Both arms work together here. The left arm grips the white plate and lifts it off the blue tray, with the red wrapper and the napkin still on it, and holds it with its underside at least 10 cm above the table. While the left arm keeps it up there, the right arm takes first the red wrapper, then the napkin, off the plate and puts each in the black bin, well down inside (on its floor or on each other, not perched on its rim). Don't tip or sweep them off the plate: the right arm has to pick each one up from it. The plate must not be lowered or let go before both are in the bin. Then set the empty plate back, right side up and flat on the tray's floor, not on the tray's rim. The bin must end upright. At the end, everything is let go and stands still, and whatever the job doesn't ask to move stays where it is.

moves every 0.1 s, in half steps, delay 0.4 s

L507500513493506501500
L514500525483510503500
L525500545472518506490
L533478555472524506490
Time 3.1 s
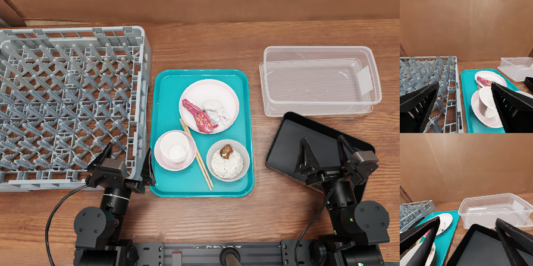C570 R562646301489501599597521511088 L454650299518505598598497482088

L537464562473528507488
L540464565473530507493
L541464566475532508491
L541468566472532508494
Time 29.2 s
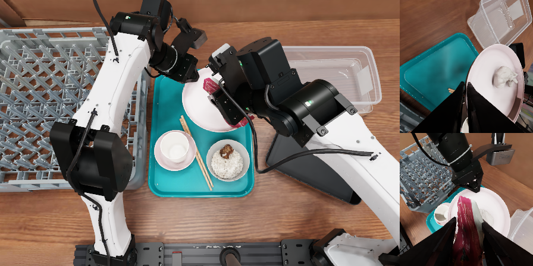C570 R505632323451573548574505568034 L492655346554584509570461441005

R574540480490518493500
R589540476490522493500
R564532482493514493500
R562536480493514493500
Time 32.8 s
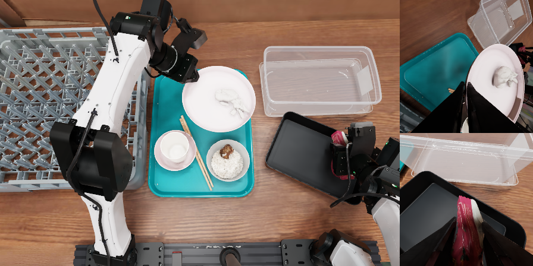C570 R588683307498573568600496508034 L492655346554584509570461441005

R484538473487500507524
R486534475489500506524
R486532475490500507512
R486532475490500507500
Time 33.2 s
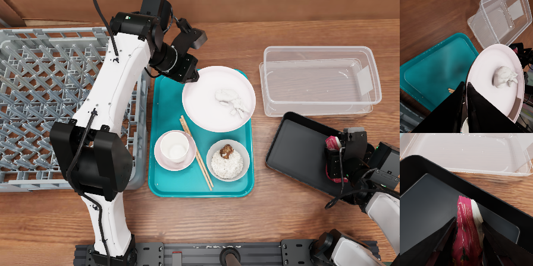C570 R588690307497574567600497508034 L492655346554584509570461441005

R486532475490500507500
R486532475489500506500
R486506475489500506500
R487472479492500506500
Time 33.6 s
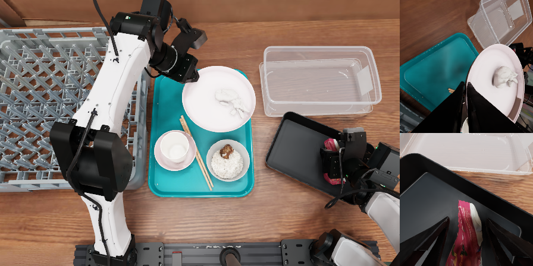C570 R588691306497574567600497508057 L492655346554584509570461441005

R493416496
R500372517507496496500
R484360530508486494500
R462368533506476494500
R436394535501464493506
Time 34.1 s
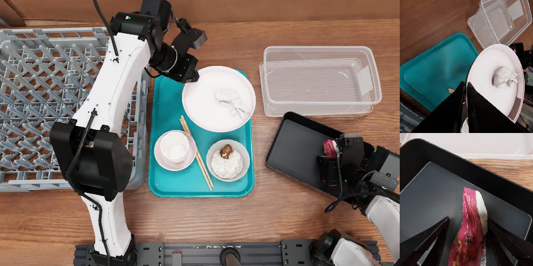C570 R585691301494580560600502508057 L492655346554584509570461441005

R422410538500456492506
R417422535497454492505
R418432534494454492500
R418434534496454490500
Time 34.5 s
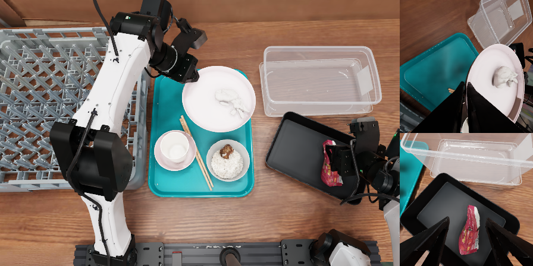C570 R582669304490579560599501515058 L492655346554584509570461440005

R418434534496454490500
R418436534496454490506
R417438535496454490506
R418452534496456490505
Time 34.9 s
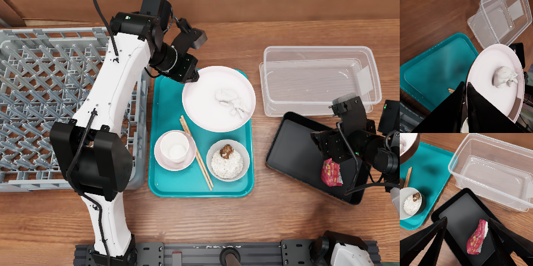C570 R568655310477580555592499540064 L492655346554584509570461440005

R419464533497458492500
R432478525497466492500
R429488525496468493500
R424494525496468493500
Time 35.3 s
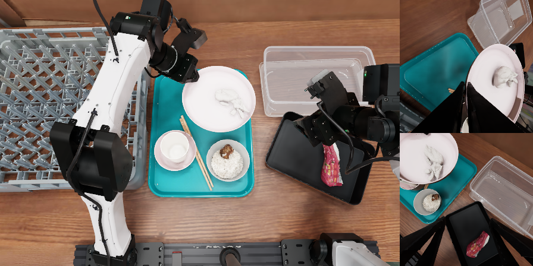C570 R554644315467583545578497562070 L492655346554584509570461440005

R422500527496468493500
R419508527494468492500
R418512528494470492500
R421516525496470493500
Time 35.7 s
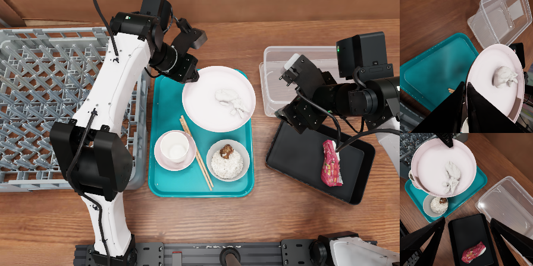C570 R541639320461585537564496576071 L492655346554584509570461440005

R445516518496478493500
R455514514497482494500
R456510513497484494500
R455512511497484494500
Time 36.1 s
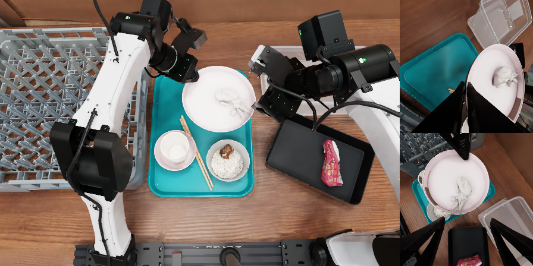C570 R528639325458586528550496587071 L492655346554584509570461440005

R459514510496486496500
R467514507496488496500
R472514506496490496500
R473512504496490496500
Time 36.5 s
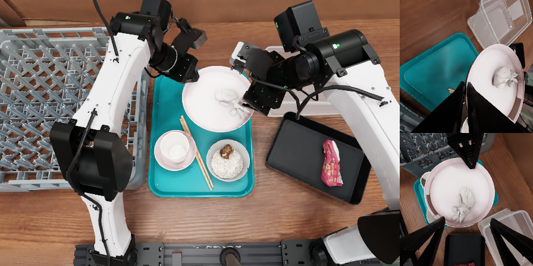C570 R520639328457587523542496591071 L492655346554584509570461440005

R475514503496490496500
R475514503496490496500
R473514501496490496500
R477514500497492497500
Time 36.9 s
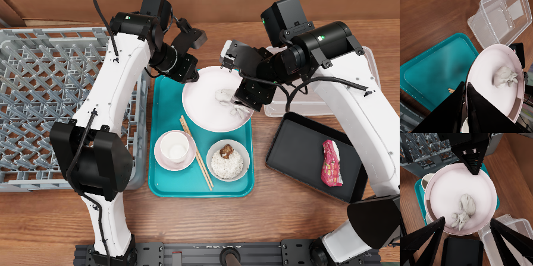C570 R516640330457588521537496593071 L492655346554584509570461440005

R484514499497494497500
R489512497
R490512499
R490512499
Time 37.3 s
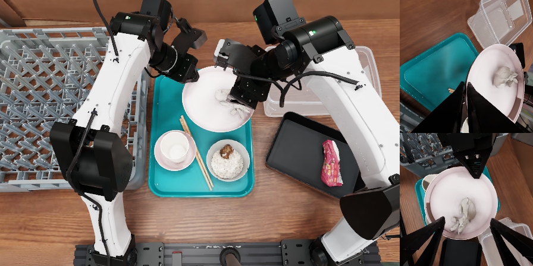C570 R514640331457588519533496594071 L492655346554584509570461440005

R490512499
R489512497
R490512499
R492512497
R493510499
R493508499
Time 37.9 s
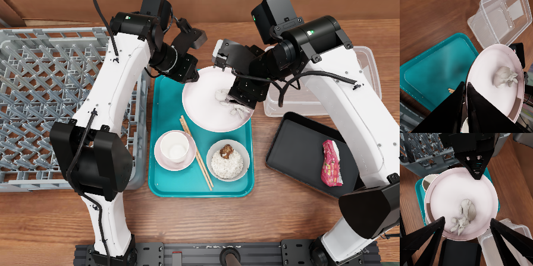C570 R513640331456588519532496595071 L492655346554584509570461440005

R493508499
R494508497
R493510496
R493510496
R493510496
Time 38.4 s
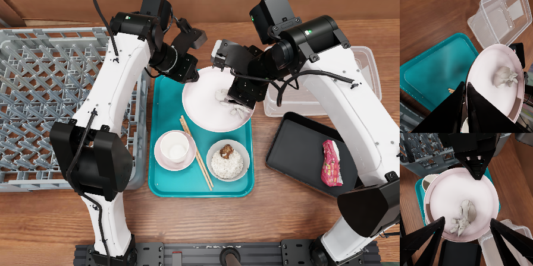C570 R513641331457588518532496595071 L492655346554584509570461440005

R494510497
R494510497
R494508497
R497506497
R497506497
R497506497
R497506497
R496506499
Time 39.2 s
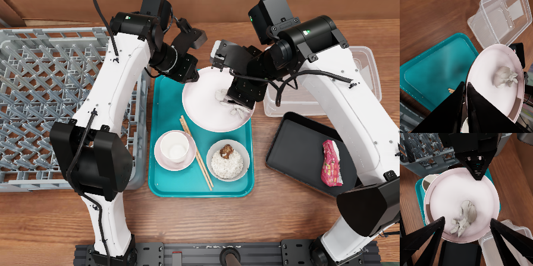C570 R512641331457588518532497595071 L492655346554584509570461440005

R497506497
R497512500497502500500
R499518501
R499522501497504503500
R501528499494504503500
R503532494492506503500
R501524493493506504500
R501524493494508506500
R504522493494508506500
R506516492494508506500
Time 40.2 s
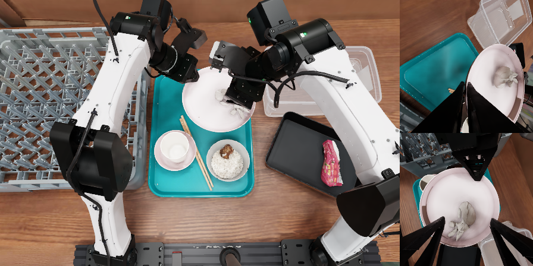C570 R512643332456588519532496595071 L492655346554584509570461440005

R507508493496508507500
R506508494496508507500
R507506493497508506500
R507506493497508506500
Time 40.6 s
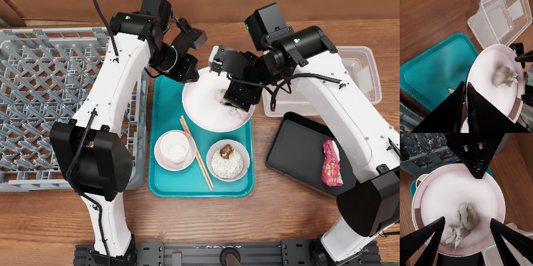C570 R511648333455588518533498594071 L492655346554584509570461440005

R507506493497508506500
R507504493497508506500
R508506492499506504500
R507506493499506504500
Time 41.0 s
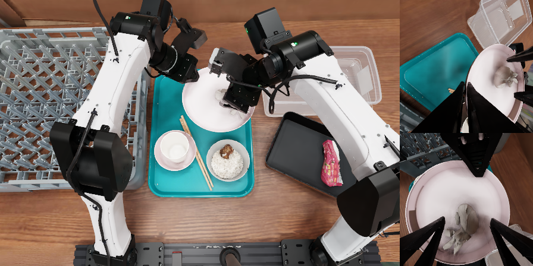C570 R511651333454587518534499594071 L492655346554584509570461440005

R507506493499506504500
R507506493499506504500
R507508493499506504500
R506506492
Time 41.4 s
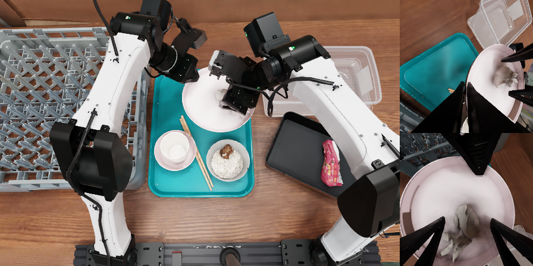C570 R511653333453587518535500594071 L492655346554584509570461440005

R507506490
R507508490
R507512490
R508516489
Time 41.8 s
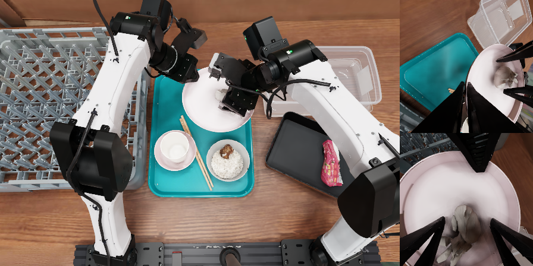C570 R510656334453586518536500593071 L492655346554584509570461440005

R508520489 L504498499
R511522489496504499500 L504496499
R511528489494504497500 L507496499
R500500500500500500500 L507496499
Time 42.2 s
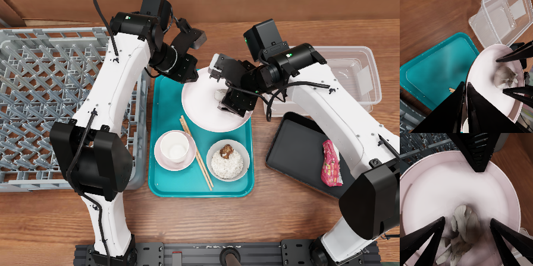C570 R510657334452585519536499593071 L492655346553584509571462441005

R500500500 L507496499
L507494499
L507496499
L507496499
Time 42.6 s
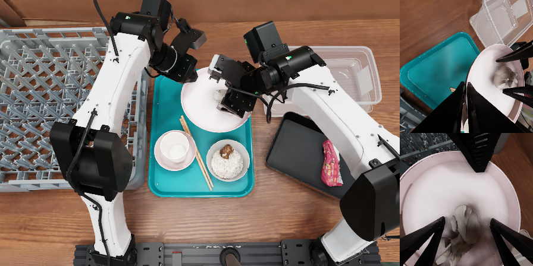C570 R509657334450584520536499593071 L491656346552585509571463440005

R504510499 L507496499
R506518494 L504496499
R506518494500500500495 L504496499
R507518490499500499495 L504496499
R508518489497502497494 L507496499
R510516490497502497494 L508496497
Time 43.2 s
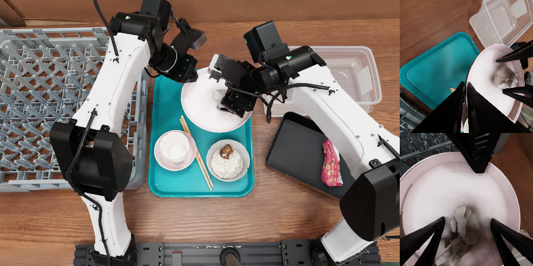C570 R509657334450584520536499593071 L492655346552585509571463440005

R510516490499502496494 L507496496
R511516492499502496494 L506496497
R511516492499502496494 L506496497
R511516492499502496494 L507496496
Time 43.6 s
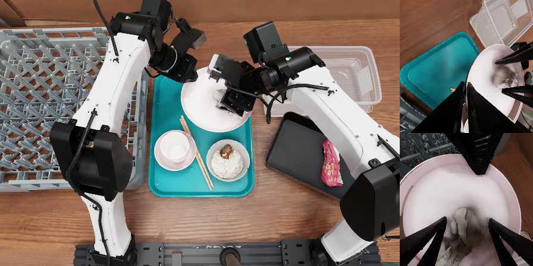C570 R508657334449583520535499594064 L492656347552585510571463440005

R513516493497502494494 L507496496
R513516493497502494494 L506496497
R513516493500502494494 L506496497
R513516493499502493494 L506496497
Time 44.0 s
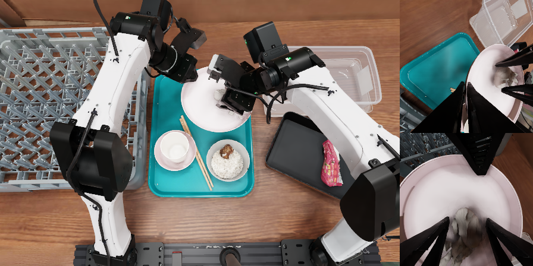C570 R508657334448583520535499594056 L492655347552585510571463440005

R514518494499504493494 L506496497
R513518493499502493494 L506496497
R514518494499502493494 L506496497
R514518494499504493495 L506496497
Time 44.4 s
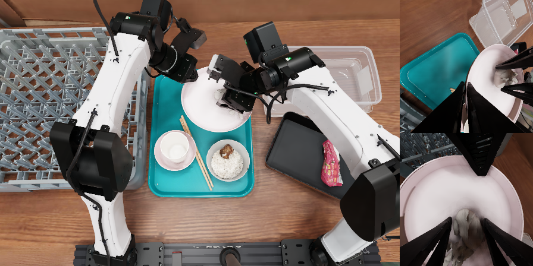C570 R508657334448583520535500594047 L492655347552585510571463440005

R513518493499502493495 L504496499
R514496494499502493507 L504496499
R514474494497502494500 L504496499
R513438499 L504496499
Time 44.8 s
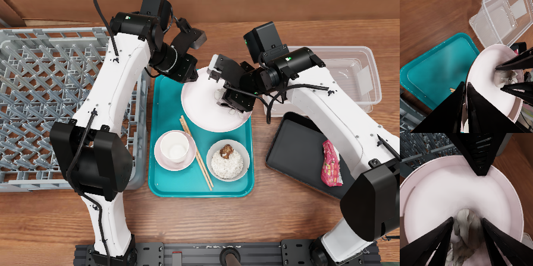C570 R508657334448583520535499594044 L492655347552585510571463440005

R511412506
R525396497508502500500 L494504503
R544400482508502500500 L494504503
R538436482506502500500 L494504503
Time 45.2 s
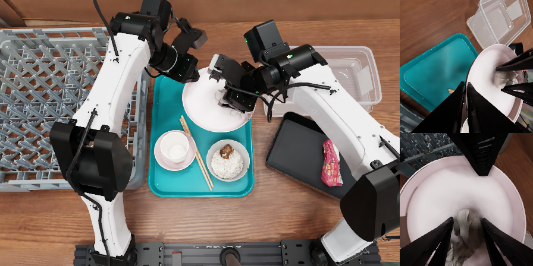C570 R509655332450585517535502594044 L493655346555583508569460440005

R520448494511500503500 L492504503
R507466499510500504500 L492502503
R506478497 L494504503
R507480496 L494502503
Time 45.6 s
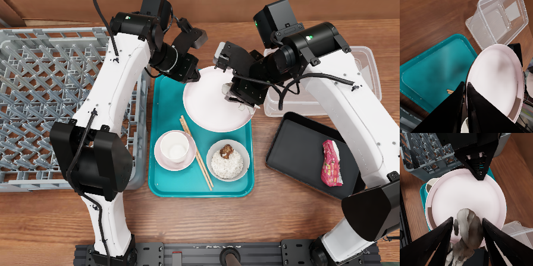C570 R513642330451586516536503593044 L493655346556583508569459440005

R507480496 L494504503
R507480496 L494504503
R507480496 L494504503
R507480496 L493502504
R504484496 L492502503
R503490497 L493504504
L494504503
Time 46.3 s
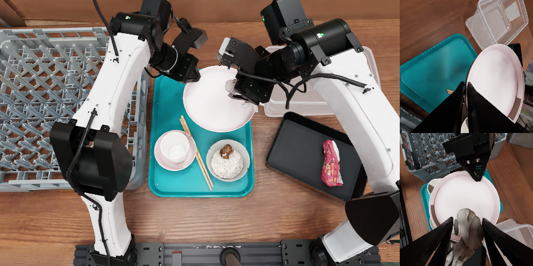C570 R514639330451585518536501593044 L493655346556583508569459440005

L494502503
L494504503
L494504503
L494504503
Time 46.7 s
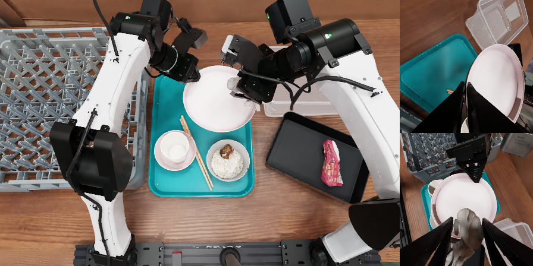C570 R515636330450584521536499593044 L493655346556583508569459440005

L493502504
L492504503
L494504503
L494502503
L494502503
L494502503
L494502503
L494502503
L494502503
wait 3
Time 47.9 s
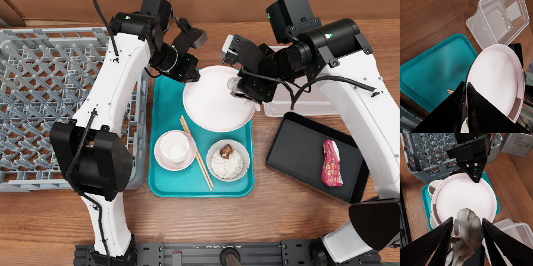C570 R515636330450584520536499593044 L493655346555583508569460440005

hold
R525504492499508499500
R549506484497516497500
R571502477497526497500
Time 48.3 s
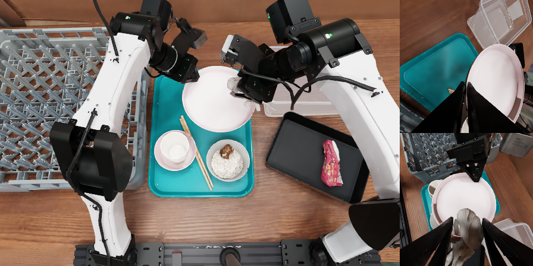C570 R515636330450584520536499593044 L493655346554584509570461440005

R579494477501530496500
R579496480501532496500
R581508482501534496500
R582520483499536496500
R579524483497536494500
